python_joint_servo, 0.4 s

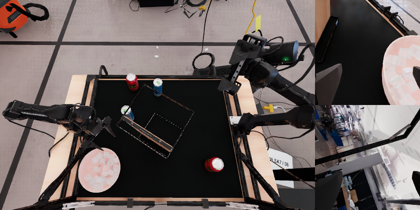R joints -33 66 75 39 -68 -32, -8 -174 569, -64 71 28, 33 -8 94, 79. L joints -6 27 20 -29 27 8, -99 254 147, -52 -68 -52, -84 52 15, 80. Camera -249 6 924, 41 1 -91, 1 -100 -1
right.servo_j([-0.573, 1.158, 1.315, 0.683, -1.179, -0.566])
right.gripper.move(0.079)
left.servo_j([-0.099, 0.467, 0.342, -0.502, 0.465, 0.132])
left.gripper.move(0.080)

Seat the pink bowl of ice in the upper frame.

right.gripper.move(0.080)
left.servo_j([-0.169, 0.454, 0.281, -0.496, 0.469, 0.126])
